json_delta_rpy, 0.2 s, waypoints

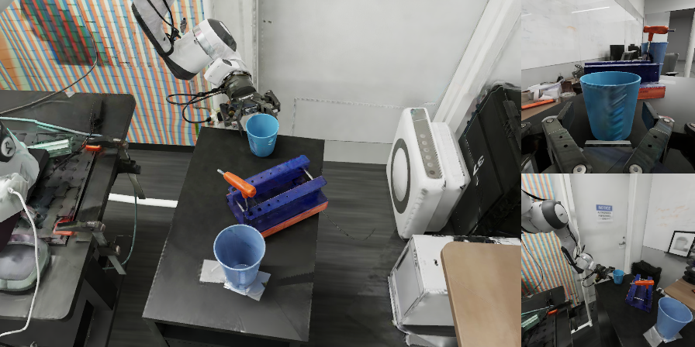R 538 208 48, 44 -90 0, -90 -44 -2, 83. Camera 602 -501 821, -5 59 -80, 100 9 0

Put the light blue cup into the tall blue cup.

{"arm": {"position": {"x": -13.0, "y": 15.8, "z": 31.4}, "rotation": {"roll": 14.6, "pitch": 8.3, "yaw": 0.7}, "grip": 0.80}}
